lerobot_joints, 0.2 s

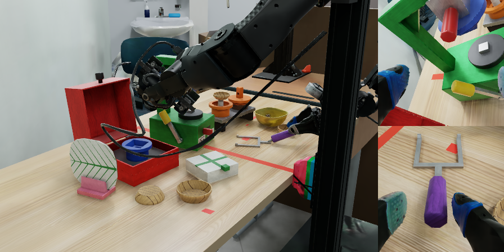R joints -26 32 -25 66 14 8 38, 178 -156 53, 81 44 -39, 47 -88 -2, 38. L joints -36 -37 50 49 14 -23 -52, 385 98 198, 45 -87 -22, -75 -24 -61, 78. Camera -266 912 470, 56 -75 -34, -80 -60 -1
{"right_j1.pos": -26.1, "right_j2.pos": 31.7, "right_j3.pos": -25.2, "right_j4.pos": 66.4, "right_j5.pos": 14.2, "right_j6.pos": 8.1, "right_j7.pos": 37.7, "right_grip.pos": 40, "left_j1.pos": -36.2, "left_j2.pos": -36.7, "left_j3.pos": 50.4, "left_j4.pos": 48.7, "left_j5.pos": 13.8, "left_j6.pos": -23.2, "left_j7.pos": -52.4, "left_grip.pos": 82}

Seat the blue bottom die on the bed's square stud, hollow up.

{"right_j1.pos": -34.4, "right_j2.pos": 36.6, "right_j3.pos": -22.0, "right_j4.pos": 76.7, "right_j5.pos": 16.7, "right_j6.pos": 5.9, "right_j7.pos": 36.1, "right_grip.pos": 40, "left_j1.pos": -30.7, "left_j2.pos": -37.7, "left_j3.pos": 46.8, "left_j4.pos": 51.7, "left_j5.pos": 8.0, "left_j6.pos": -21.7, "left_j7.pos": -47.3, "left_grip.pos": 98}
